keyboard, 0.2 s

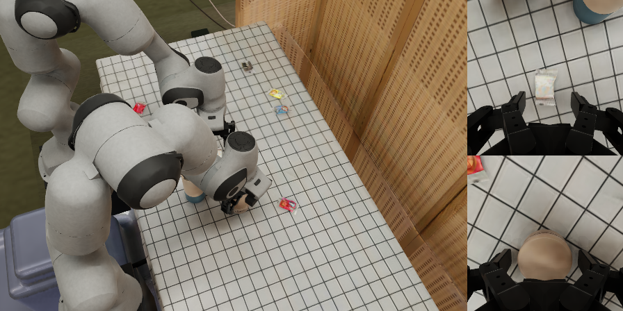R 19 1194 594, -1 100 0, -63 -1 -78, 84. L -61 1143 776, 2 100 -8, -100 1 -8, 58. Camera 1218, 0 84 54, 100 0 0

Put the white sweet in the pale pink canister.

L> d4 f2 w5 i4 e1 j1 x1
